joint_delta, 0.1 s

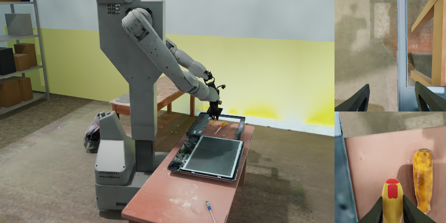R joints -40 -2 86 52 -37 -37 8, 500 230 59, 16 39 -90, 92 -39 0, 23. L joints 12 61 -45 -79 61 32 1, 523 474 128, 42 -9 -90, -23 -97 -1, 57. Torso joints -328. Base. Camera 327 -1916 893, -8 94 -34, 100 9 0

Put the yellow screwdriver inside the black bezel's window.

R501534511444502526512477 L500500500500500500500501
